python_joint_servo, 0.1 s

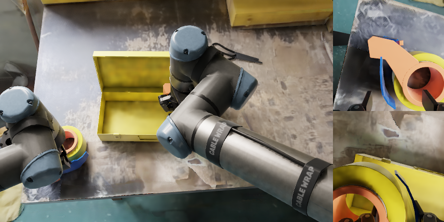R joints -48 -98 -110 -62 90 -145, 462 -66 135, 0 0 -100, -11 99 0, 49. L joints -73 -83 -132 -56 90 -87, 393 285 100, 0 1 -100, 97 23 0, 71. Camera 83 23 957, 42 -4 -91, -13 -99 -1
right.servo_j([-0.836, -1.709, -1.922, -1.085, 1.568, -2.525])
right.gripper.move(0.049)
left.servo_j([-1.280, -1.444, -2.296, -0.972, 1.574, -1.516])
left.gripper.move(0.071)

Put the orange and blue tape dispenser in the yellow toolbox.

right.servo_j([-0.799, -1.781, -1.855, -1.081, 1.568, -2.514])
right.gripper.move(0.009)
left.gripper.move(0.070)
